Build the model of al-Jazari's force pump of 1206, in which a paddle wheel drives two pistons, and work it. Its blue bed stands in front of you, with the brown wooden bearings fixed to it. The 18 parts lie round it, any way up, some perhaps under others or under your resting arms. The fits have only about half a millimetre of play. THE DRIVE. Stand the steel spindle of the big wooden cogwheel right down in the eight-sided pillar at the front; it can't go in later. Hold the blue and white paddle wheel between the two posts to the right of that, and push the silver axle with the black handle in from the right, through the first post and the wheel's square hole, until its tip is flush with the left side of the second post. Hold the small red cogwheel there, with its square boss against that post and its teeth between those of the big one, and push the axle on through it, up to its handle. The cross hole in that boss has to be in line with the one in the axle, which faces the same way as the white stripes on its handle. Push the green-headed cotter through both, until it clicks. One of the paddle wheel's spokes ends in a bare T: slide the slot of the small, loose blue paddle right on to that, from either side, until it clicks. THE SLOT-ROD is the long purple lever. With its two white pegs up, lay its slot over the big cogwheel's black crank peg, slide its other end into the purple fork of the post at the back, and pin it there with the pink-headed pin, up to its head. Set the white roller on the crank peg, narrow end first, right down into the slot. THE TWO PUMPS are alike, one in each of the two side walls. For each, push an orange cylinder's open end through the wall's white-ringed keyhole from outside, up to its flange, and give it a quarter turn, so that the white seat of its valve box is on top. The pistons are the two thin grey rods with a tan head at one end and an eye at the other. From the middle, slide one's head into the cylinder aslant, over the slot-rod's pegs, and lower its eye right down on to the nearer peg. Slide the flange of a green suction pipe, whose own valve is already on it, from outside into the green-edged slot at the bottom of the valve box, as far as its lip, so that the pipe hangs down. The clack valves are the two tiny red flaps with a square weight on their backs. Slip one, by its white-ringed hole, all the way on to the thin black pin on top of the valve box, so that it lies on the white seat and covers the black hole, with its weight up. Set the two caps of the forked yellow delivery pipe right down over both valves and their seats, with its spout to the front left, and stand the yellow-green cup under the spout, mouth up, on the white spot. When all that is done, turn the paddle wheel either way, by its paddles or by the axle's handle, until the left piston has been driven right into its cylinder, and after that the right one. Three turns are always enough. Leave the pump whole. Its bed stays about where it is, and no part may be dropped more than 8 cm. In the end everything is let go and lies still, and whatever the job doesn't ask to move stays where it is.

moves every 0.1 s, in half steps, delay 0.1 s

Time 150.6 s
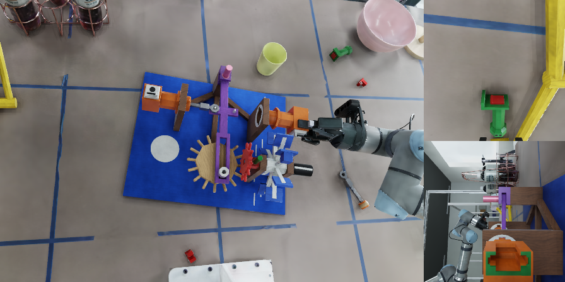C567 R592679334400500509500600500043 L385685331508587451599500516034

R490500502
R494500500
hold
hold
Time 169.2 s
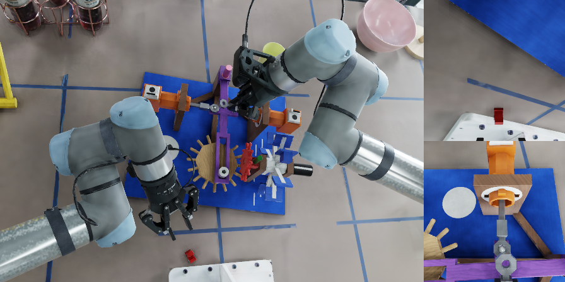C567 R550674342470595502510501600014 L521689266538570440585499552040

hold
hold
R508500500500500498490 L506510492500500500494
R514502498498500496490 L510520484500500500494
R524506498498500492490 L521540466500502500494
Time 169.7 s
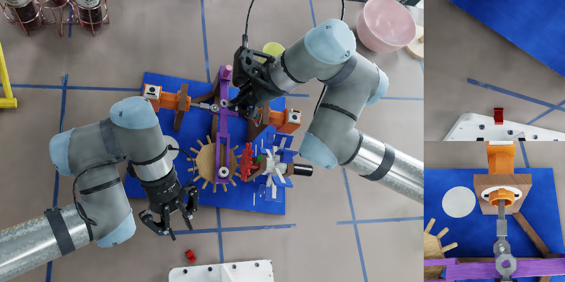C567 R550674342471596503509500600014 L522689266538570440585499552040

R532508499498500490490 L529558453
R536508499498500488490 L533564445
R540508499498500486490 L535566443
R540508499498500486490 L531558449
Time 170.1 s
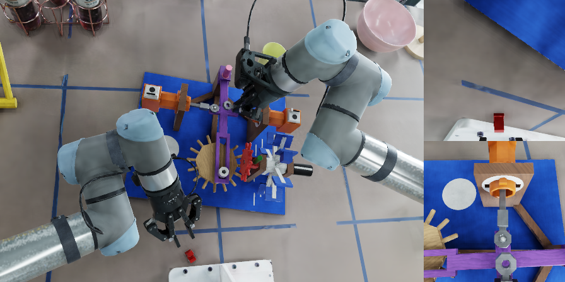C567 R553675341474597502509500600014 L524695261537570440586499551034

R540510499498500484490 L527552455
R530506501498500488490 L521542464
R522504500500500490490 L517532472
R514504500500500494490 L510522480
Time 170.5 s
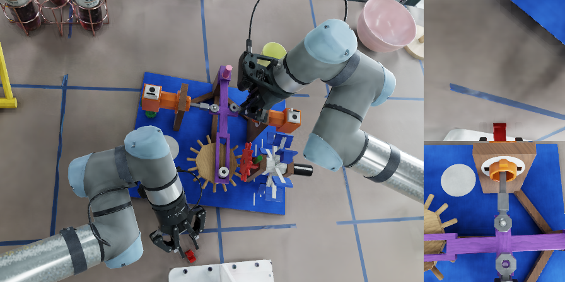C567 R558676341481598501509501600014 L528702255537570439586499551034

R508502502 L506514488
R504504502500500494490 L504508492
R502506500498500492490 L502506496
R500506500498500490490 L502504496
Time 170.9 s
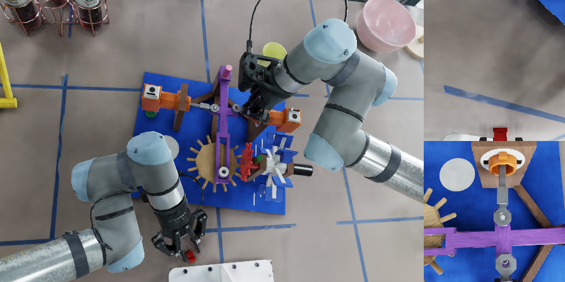C567 R559676341482598501509500600014 L529703254537570439586499551034

R498508500498500490490
R498508500498500490490
R498508500498500488490
R498508500498500488490
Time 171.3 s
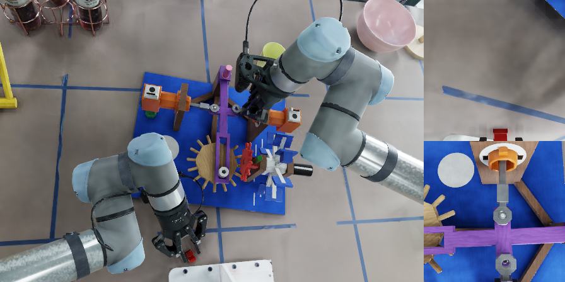C567 R559677341487599501509500600014 L529704254537570439586499551034

R500508500498500488490
R500510500498500486490
R498510500498500486490
R498510500498500486490
